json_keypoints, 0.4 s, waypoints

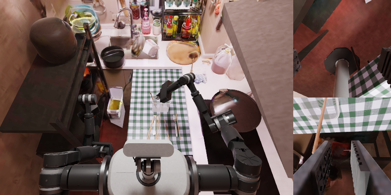R 596 -71 273, 14 52 -85, -99 14 -7, 19. L 479 424 147, 1 0 -100, 65 -76 1, 80. Camera -132 1 1359, 56 1 -83, 0 -100 -1
{"right": {"points": [580.1, -132.8, 374.5, 615.5, -73.4, 274.5, 577.1, -68.0, 271.6]}, "left": {"points": [478.4, 424.0, 266.7, 512.0, 386.0, 147.0, 446.6, 461.6, 146.4]}}

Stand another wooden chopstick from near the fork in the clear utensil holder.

{"right": {"points": [523.2, -113.2, 307.4, 568.6, -79.0, 200.0, 531.9, -85.6, 189.3]}}
